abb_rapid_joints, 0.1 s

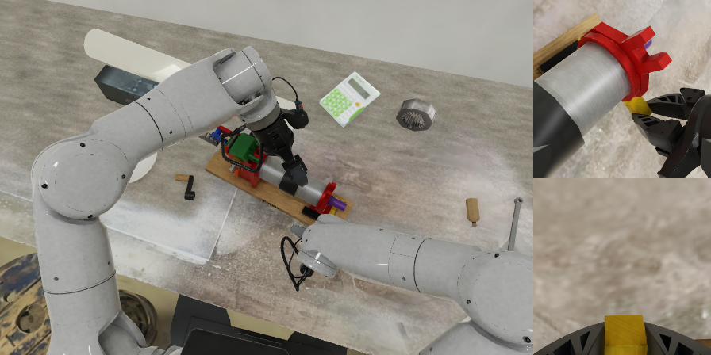R joints 39 -63 -53 -127 6 13 45, 349 -109 40, 26 -2 -96, 27 96 5, 19. L joints -35 -75 46 -69 -110 57 -57, 443 -16 208, -23 -51 -83, -72 -49 50, 87. Camera 105 -29 965, 38 9 -92, 23 -97 0
T_ROB_R: MoveAbsJ [38.5,-63.0,-53.3,-126.7,6.3,13.0,44.9], vmax, fine, tool0;
T_ROB_R: g_MoveTo 18.9;
T_ROB_L: MoveAbsJ [-35.1,-74.7,45.9,-68.9,-109.5,57.0,-56.5], vmax, fine, tool0;
T_ROB_L: g_MoveTo 86.8;

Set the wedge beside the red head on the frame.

T_ROB_R: MoveAbsJ [38.1,-62.9,-53.8,-124.6,5.8,11.2,44.7], vmax, fine, tool0;
T_ROB_R: g_MoveTo 0.0;
T_ROB_L: g_MoveTo 87.3;
